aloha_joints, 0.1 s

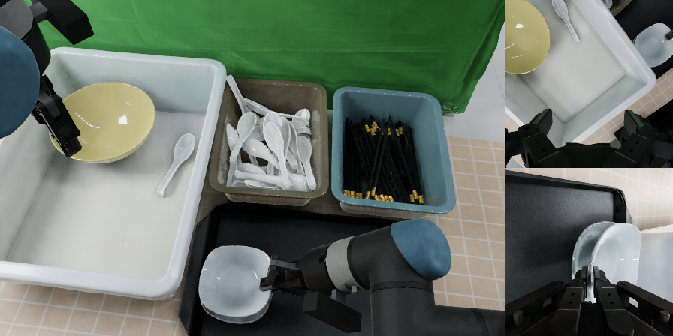R joints -177 -89 154 -160 -50 187, 274 4 65, 3 64 -77, 3 77 64, 7. L joints -203 -116 111 -85 -91 17, 334 303 351, 0 -2 -100, -64 -77 1, 85. Camera 4 -2 792, 57 8 -82, 14 -99 0
[-3.544, -2.019, 1.935, -1.491, -1.589, 0.292, 1.00, -3.085, -1.548, 2.680, -2.785, -0.880, 3.265, 0.08]

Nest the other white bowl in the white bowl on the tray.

[-3.544, -2.019, 1.935, -1.491, -1.589, 0.292, 1.00, -3.082, -1.504, 2.687, -2.836, -0.880, 3.273, 0.00]
